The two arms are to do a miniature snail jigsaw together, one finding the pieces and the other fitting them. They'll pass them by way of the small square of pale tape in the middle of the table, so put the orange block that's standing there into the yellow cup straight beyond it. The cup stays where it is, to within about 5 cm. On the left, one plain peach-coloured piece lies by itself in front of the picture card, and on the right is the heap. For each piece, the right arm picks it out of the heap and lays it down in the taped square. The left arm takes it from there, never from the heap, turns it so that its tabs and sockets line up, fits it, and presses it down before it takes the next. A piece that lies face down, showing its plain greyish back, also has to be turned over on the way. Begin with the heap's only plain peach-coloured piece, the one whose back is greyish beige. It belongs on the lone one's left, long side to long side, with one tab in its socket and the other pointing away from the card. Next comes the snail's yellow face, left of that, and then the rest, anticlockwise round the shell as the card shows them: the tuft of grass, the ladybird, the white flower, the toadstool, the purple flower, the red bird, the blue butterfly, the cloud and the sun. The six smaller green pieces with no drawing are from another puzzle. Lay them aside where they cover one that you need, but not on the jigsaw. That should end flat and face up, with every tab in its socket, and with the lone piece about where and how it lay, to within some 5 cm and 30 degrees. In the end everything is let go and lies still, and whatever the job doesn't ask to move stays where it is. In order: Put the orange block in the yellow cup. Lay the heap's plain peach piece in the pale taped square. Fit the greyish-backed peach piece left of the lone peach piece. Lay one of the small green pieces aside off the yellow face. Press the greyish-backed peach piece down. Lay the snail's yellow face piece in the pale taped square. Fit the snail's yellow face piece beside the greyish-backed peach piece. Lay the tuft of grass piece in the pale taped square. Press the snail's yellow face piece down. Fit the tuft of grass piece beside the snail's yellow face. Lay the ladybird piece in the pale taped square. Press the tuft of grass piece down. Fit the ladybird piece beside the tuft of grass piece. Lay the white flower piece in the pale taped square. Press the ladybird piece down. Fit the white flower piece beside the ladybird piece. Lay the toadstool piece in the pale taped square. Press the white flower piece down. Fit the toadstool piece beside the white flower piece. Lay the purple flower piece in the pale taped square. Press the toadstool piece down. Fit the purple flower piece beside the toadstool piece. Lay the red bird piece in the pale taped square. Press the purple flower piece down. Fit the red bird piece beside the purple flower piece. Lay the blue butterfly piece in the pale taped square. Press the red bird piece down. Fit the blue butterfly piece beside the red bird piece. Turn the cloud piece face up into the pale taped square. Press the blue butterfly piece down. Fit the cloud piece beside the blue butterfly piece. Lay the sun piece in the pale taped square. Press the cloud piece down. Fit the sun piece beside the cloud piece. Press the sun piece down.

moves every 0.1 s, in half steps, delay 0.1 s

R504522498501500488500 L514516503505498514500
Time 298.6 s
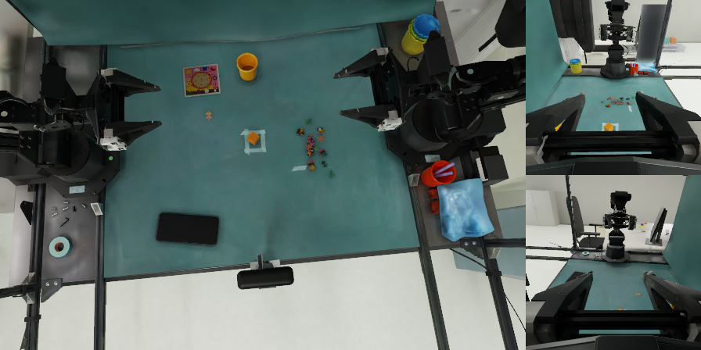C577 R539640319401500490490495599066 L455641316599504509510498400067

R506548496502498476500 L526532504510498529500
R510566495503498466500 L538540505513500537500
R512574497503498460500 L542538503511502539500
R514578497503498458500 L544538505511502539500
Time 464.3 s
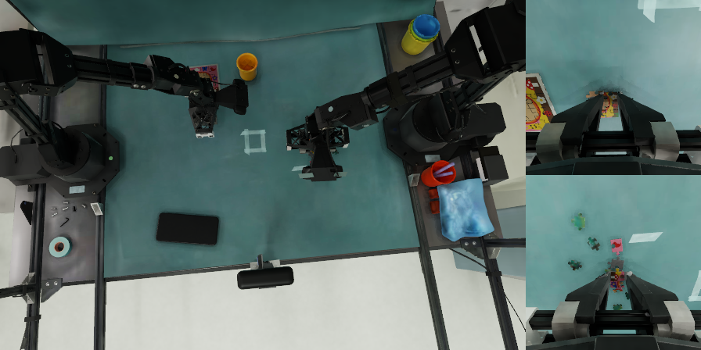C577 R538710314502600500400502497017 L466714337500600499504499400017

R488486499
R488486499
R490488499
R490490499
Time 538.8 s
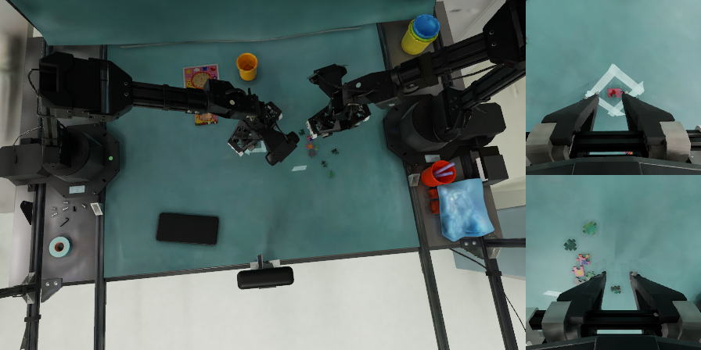C577 R550708326500600499595500532029 L500711322503600500427503431030

L486532497499500508500
L488530497499500508500
L486530499499500508500
L488528497499500508500
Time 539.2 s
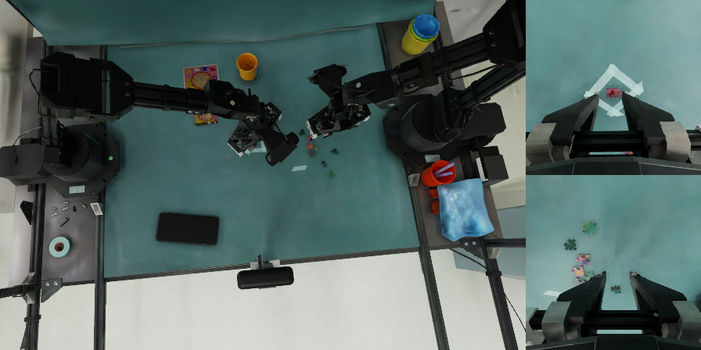C577 R550708326500600499595500532029 L499712322502600500427502431030

L490526497500500506500
L490526499
L490526497
L492520497
L494514500
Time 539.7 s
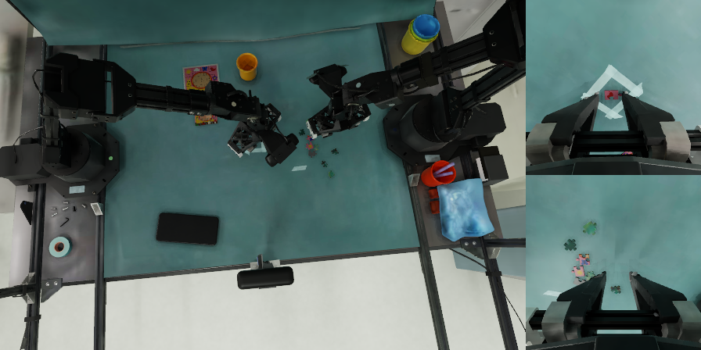C577 R550708326500600499595500532029 L499714321501600500427501431030

L496508498
L496504498
L496504500
hold
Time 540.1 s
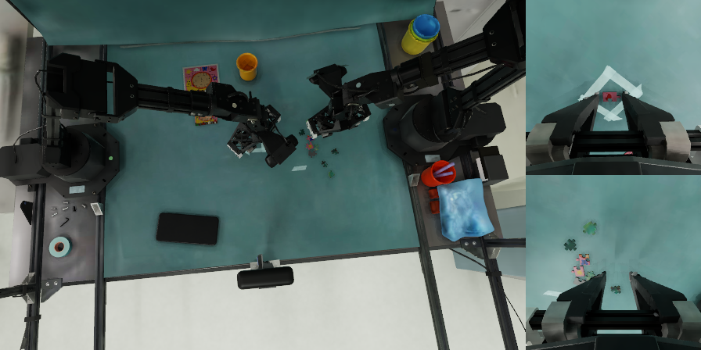C577 R550708326500600499595500532029 L498715321500600500427500431030

hold
L498502500500500500488
L496504500500500502488
L498500500500500500493
hold
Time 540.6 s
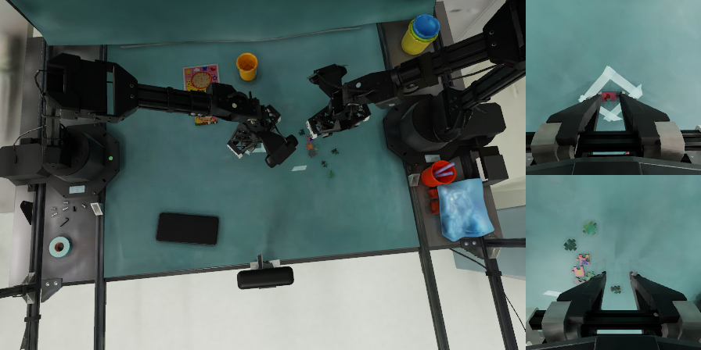C577 R550708326500600499595500532029 L498715321500600500427500431023

L496502502
hold
L500492500500500498506
L504484502
L508474501500500494500
L508468501501500492500
L504462506501498492500
L499458512500492494500
L486464525500478494500
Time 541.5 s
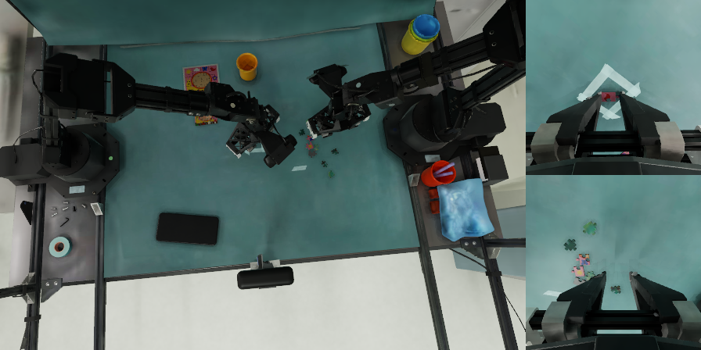C577 R550708326500600499595500532029 L497714321500600500427500431023

L469468540500464494500
L460472553500456496500
L457474559500452496500
L458474555500452494500
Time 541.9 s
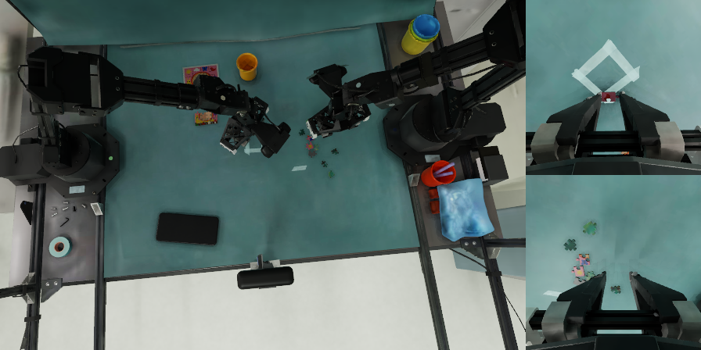C577 R550708326500600499595500532029 L491713326499600500443500418023

L458476553500454494500
L458478551500454496500
L458480551502452496500
L460480551502452496500
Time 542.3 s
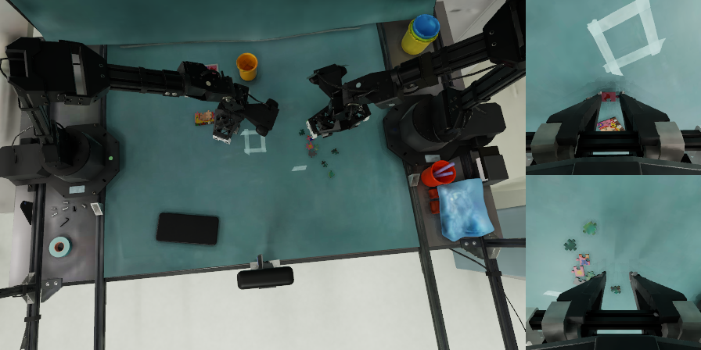C577 R550708326500600499595500532029 L481712334499600500471499404023

L458480551502454496500
L458482553500454496500
L458484553502454496500
L460494547502462496500
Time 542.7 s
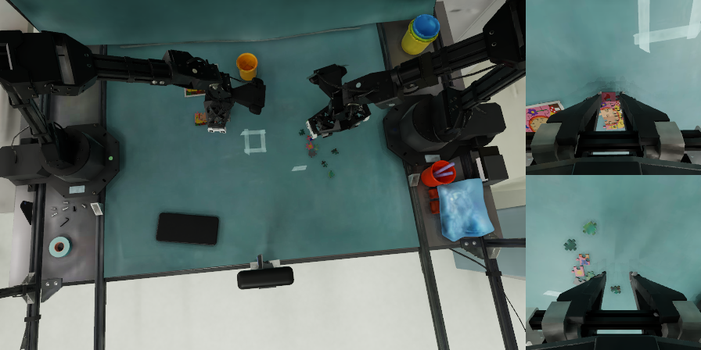C577 R550708326500600499595500532029 L474712341498600499495499400023

L465498543502472496500
L482504529502484496500
L493506519502490496500
L501500512502496496500
